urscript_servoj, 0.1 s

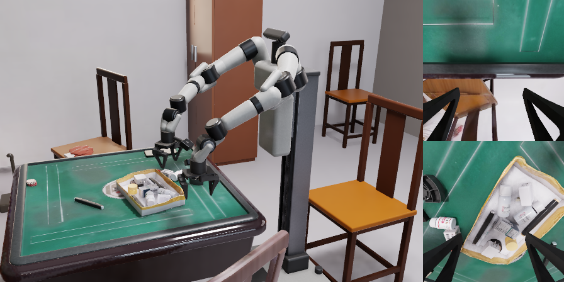R joints -64 -5 -66 -56 -23 10 -78, 514 108 151, 0 0 -100, 75 66 0, 88. L joints -66 52 -76 -67 1 4 -62, 474 376 128, 0 0 -100, -100 0 0, 89. Camera 890 1712 840, -31 -89 -34, -94 33 0
servoj([-1.1152, -0.0811, -1.1519, -0.9779, -0.3989, 0.1738, -1.3696]) # right
rq_move(6) # right
servoj([-1.1540, 0.9131, -1.3266, -1.1780, 0.0203, 0.0692, -1.0827]) # left
rq_move(4) # left

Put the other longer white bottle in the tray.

servoj([-1.1115, -0.0704, -1.1527, -0.9794, -0.3965, 0.1799, -1.3645]) # right
rq_move(0) # right
rq_move(0) # left
